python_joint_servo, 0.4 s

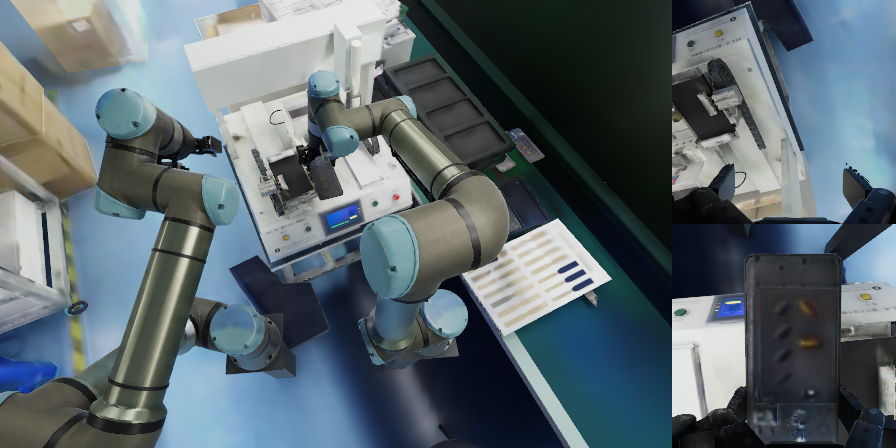R joints 104 -83 102 -111 -86 1, 475 26 211, 1 8 -100, -24 97 7, 75. L joints 73 -127 113 -103 -82 -15, 371 319 427, 47 2 -88, -1 100 1, 88. Camera -192 24 1097, 46 -3 -89, -7 -100 0
right.servo_j([1.820, -1.452, 1.786, -1.944, -1.508, 0.019])
right.gripper.move(0.075)
left.servo_j([1.274, -2.210, 1.967, -1.801, -1.425, -0.254])
left.gripper.move(0.088)

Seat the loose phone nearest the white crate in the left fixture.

right.servo_j([1.938, -1.254, 1.568, -1.930, -1.502, 0.044])
right.gripper.move(0.035)
